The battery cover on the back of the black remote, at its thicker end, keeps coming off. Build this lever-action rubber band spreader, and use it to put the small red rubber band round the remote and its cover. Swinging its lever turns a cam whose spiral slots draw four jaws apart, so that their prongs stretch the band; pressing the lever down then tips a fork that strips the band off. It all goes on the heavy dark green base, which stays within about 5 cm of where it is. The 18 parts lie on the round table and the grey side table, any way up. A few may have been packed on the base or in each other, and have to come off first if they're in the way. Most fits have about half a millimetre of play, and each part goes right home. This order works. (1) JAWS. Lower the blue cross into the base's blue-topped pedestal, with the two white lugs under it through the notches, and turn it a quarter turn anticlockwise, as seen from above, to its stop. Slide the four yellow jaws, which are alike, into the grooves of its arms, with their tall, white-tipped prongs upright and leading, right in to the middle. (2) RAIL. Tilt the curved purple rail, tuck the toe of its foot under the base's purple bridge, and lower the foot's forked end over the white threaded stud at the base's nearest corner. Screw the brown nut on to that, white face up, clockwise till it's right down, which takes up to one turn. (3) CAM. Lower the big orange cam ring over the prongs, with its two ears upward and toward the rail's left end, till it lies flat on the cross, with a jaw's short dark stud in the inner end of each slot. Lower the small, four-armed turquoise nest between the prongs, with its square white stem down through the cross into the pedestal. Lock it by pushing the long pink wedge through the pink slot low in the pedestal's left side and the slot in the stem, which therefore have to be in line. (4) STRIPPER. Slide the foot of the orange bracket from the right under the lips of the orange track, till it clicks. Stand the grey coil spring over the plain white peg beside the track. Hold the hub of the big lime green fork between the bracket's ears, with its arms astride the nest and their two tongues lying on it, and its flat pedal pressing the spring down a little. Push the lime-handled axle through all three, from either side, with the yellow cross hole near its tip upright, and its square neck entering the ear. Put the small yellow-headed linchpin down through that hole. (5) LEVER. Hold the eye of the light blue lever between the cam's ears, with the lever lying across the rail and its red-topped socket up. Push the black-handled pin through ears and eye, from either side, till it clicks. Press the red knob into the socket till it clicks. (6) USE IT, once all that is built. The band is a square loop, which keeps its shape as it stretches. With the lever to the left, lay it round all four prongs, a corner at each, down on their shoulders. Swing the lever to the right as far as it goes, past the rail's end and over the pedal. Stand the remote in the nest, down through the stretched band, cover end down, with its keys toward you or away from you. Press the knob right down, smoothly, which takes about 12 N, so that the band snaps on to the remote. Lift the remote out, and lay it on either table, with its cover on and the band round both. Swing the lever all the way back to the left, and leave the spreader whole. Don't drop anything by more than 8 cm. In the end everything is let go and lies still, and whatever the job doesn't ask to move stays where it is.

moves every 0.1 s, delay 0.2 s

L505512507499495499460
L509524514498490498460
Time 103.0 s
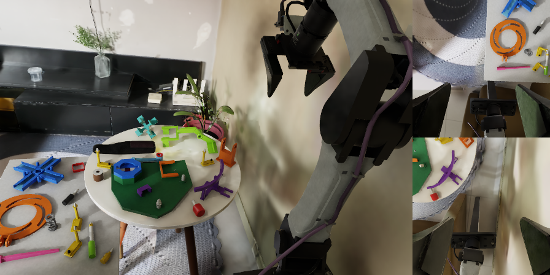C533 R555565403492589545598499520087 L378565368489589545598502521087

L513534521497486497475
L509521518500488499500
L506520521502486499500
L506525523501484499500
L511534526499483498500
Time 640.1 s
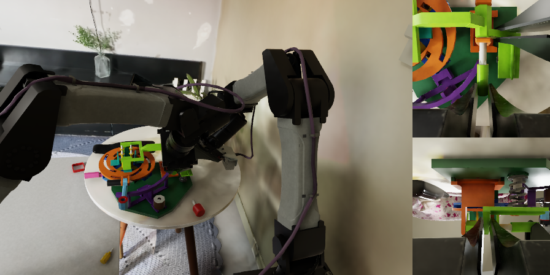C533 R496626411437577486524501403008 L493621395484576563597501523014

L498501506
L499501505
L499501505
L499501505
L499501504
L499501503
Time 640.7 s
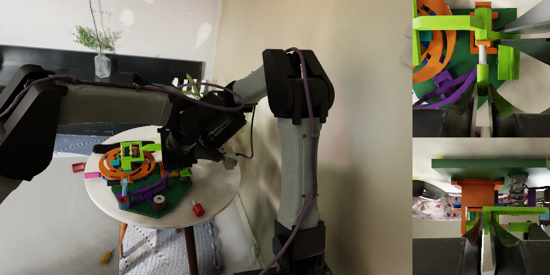C533 R496626411437577486524501403008 L493621396485576563597501522013

L500501500
L500502498
L500502498
L500502498
L500501498
L500502498
L500502498
L500501498
L500501498
L500502500
L499501502
L498501504
L498501507
L497501509
L497501510
L497501510
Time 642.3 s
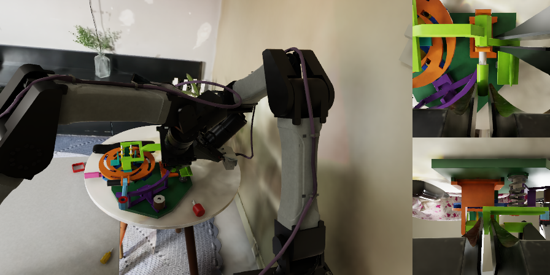C533 R496626411438577486524501403008 L493621397485577563597500523013

L497502509
L497502509
L497502509
L498502507
L498502505
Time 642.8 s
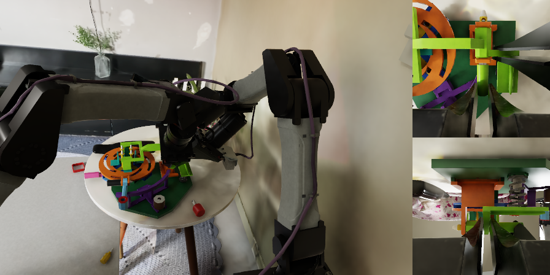C533 R496626411438577486524501403008 L492621401485577563597500523014

L498502504
L498502504
L498502504
L498502504
L498502504
L499502504
L499502504
L499502504
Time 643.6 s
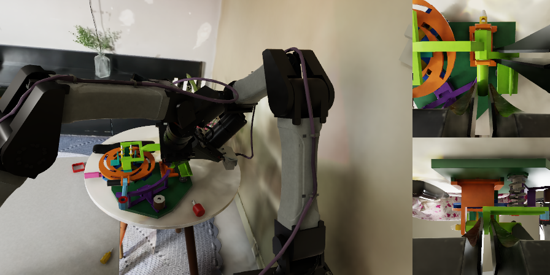C533 R497626411438577486524501403008 L492621401486577562597500522013

L499502504
L499502504
L499502504
R500500500500500501518 L499502503500499500518
R500500500501500501518 L499501502500499500518
R499500500501500501515 L499501502500499500515
R498498501 L501492499
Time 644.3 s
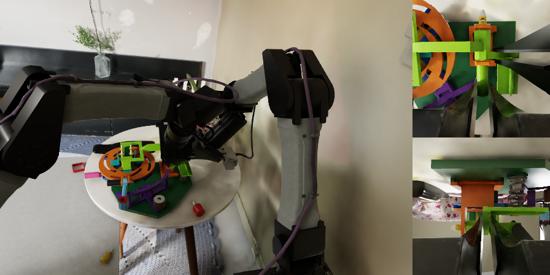C533 R497626411438577486524501403017 L492622401485578561598501522022

R497496503 L506484497503501498500
R497496503 L507483496504501498500
R497496503 L507483496504501498500
R497496503 L506483497503501498500
R497496503 L504484497503500499500
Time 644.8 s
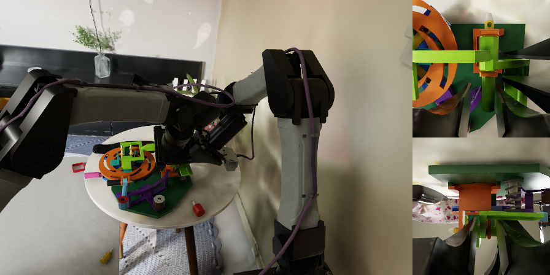C533 R497627410439578485524500403025 L490626403483579559597503523030

R497496503 L504484497503500499500
R498496503 L503484497503500499500
R498497502 L502485499503500499500
R499498501 L499487501
R499498501 L497493501
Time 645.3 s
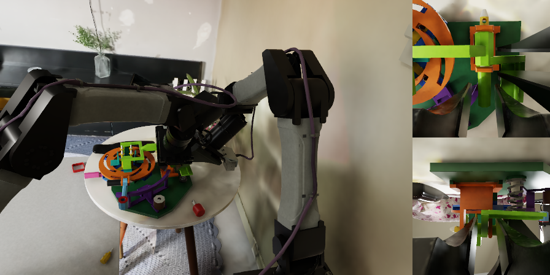C533 R497627411438577486524501403025 L491624402485578560598502522030

L497500501
L497503500
L498503500
L498503499
L498503500
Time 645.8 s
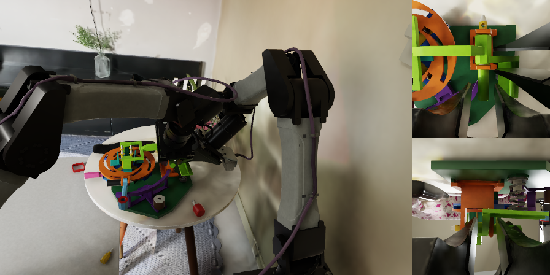C533 R496626411437577486524502403025 L491621402485577562597500522030

L499503500
L499503500
L499503500
L499503500
L499503500
L499503500
R510488503 L503492489
R520476505499500499500 L507481478499501500500
R513457497502493498506 L494465482498507500522
R505445487505486496506 L481449490498514500522
R493441474506478494500 L464439503498521499514
R489445465506475491500 L452443511497526501500
R491464463504475490500 L453460514496527502500
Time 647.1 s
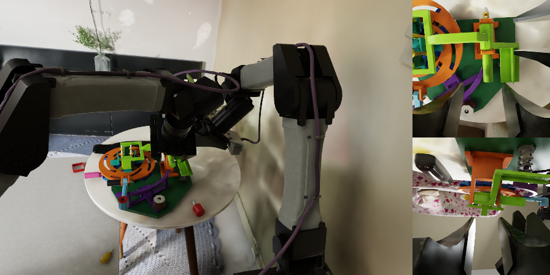C533 R499612414437577489528509405030 L489612398488577562599502516051

R498481465502478489500 L464474514496527503500
R503492470501481489500 L477484509495528502500
R503498474503480489500 L478490509495529502500
R500502476504478490500 L475490509496530500500
R501507480503481491500 L477491509498526499500
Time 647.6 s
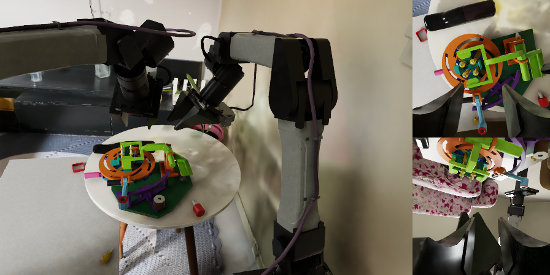C533 R492595406445581482553518417030 L470595405500580560600505494052

R501514480502480490500 L476494510499527499500
R501520481502480489500 L478497511499529498500
R501521485501482490500 L485500510499526498500
R500523484502481490500 L479499513500526498500
R500524485503479490500 L477498512500528498500
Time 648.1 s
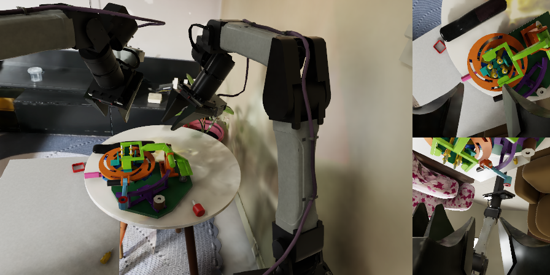C533 R489592399452585478571523434030 L455593409511583554595507469052

R501523487503482491500 L482498510500526497500
R500523487503481491500 L479503511499526497500
R501523487504480491500 L480508511499528497500
R502523489503481490500 L484510511499526497500
R502523488503481490500 L485526510498524498500
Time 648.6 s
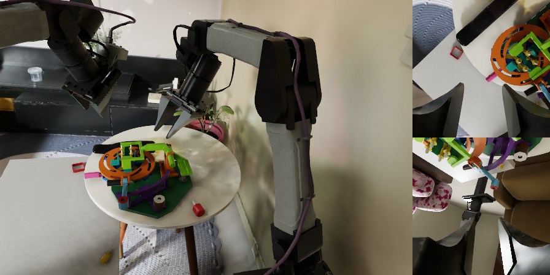C533 R487595394460588475584525452030 L442592413522585548586507449052

R503522489503482491500 L490539510497523498500
R504522489503482491500 L491549509496522498500
R504520492502486491500 L495546508496518497500
R504521493502485491500 L494547511497517496500
R504521493502484490500 L494547513499517496500
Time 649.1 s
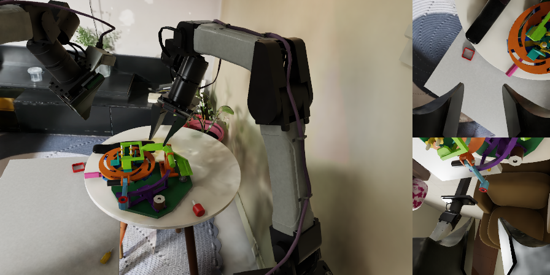C533 R484598389468591475593525472030 L432598416530586541573507432052

R504521491502482490500 L491551514500518496500
R505520492501485490500 L494546511499515496500
R506519492502485490500 L494547511499515495500
R506519492502484490500 L494547512500516495500
R505520491503482491500 L491553511500516495500
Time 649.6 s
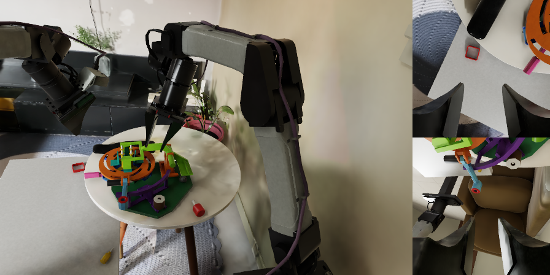C533 R482600386474593474596524489030 L426611418533588534564505423052

R505519493502485491500 L493548508499514495500
R506520493502485490500 L493548507499514495500
R506520494502484490500 L493547509499515495500
R506520493502482490500 L491552509499516495500
R506518494502485490500 L493545508499514495500
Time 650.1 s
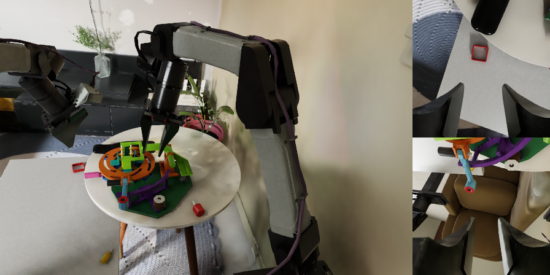C533 R481601383479595476597523506030 L420624421536589528554505416052

R506519492503482490500 L499528508501510494500
R506520491504478490500 L506511510504508493500
R505521489505474489500 L510504510504506493500
R504522488505471489500 L509505508503505493500
R505521490506471488500 L509506507502504493500
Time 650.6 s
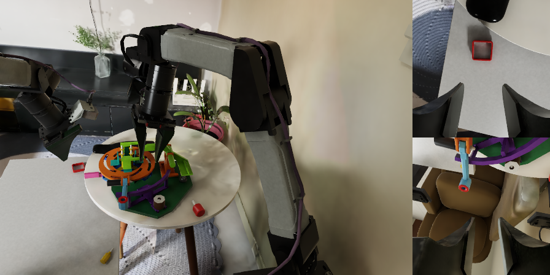C533 R480603379486596477594520527030 L415635422538590521546502411052

R506520491506471488500 L509507506502504493500
R507519492506471488500 L507508505501503494500
R507518493506470488500 L505507502500502496500
R507518493506470487500 L503504501
R507517494506470487500
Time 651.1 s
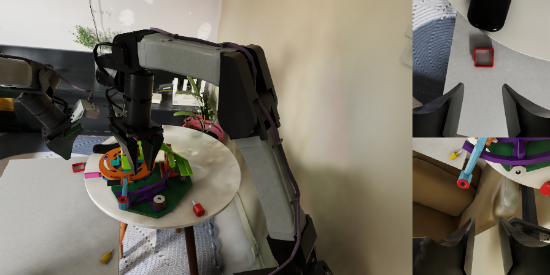C533 R477606374495598481582515555030 L417636423542588522543502410052

R507517494506470487500
R507516495506470487500
R506515496506470487500
R506515497507470487500
R506515497507470486500
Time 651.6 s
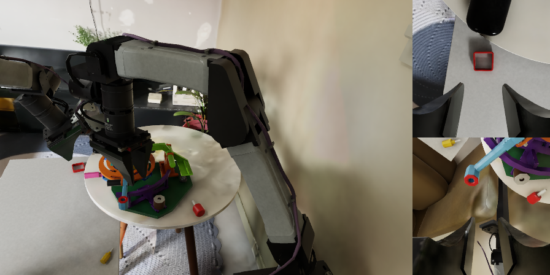C533 R474608368505599488556507583030 L418637424544587522542501409052

R506514497507469486500
R505513498507471486500
R505513499506474486500
R506511502506477487500
R506511503506479487500
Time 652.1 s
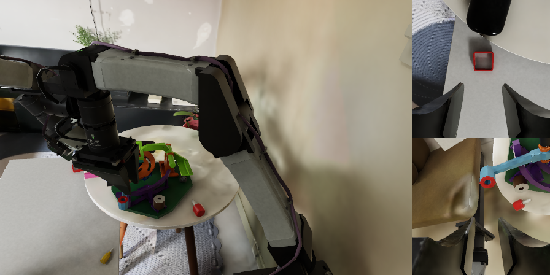C533 R472610364511599496528500596030 L418637424544587522542501409052

R506510502506480487500
R505511501507480487500
R506511502506483487500
R507510505505488488500
R508510508505493489500
